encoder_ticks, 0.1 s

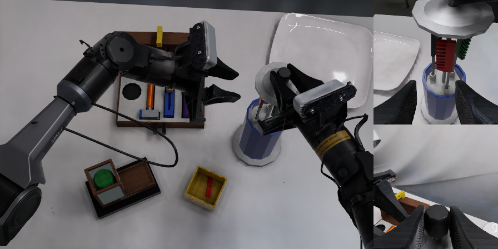R joints 7 73 -46 -63 -25 56, 382 -163 320, 86 48 -17, 49 -87 0, 23. L joints -27 118 -105 -58 58 77, 391 -82 255, 9 -85 -51, -99 -11 0, 38. Camera 8 -37 985, 38 3 -92, 8 -100 0
2126,2883,1529,1333,1767,2688,23,1740,3394,849,1390,2709,2924,38

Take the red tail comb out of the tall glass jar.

2126,2883,1528,1333,1767,2688,0,1753,3407,831,1344,2760,2978,36
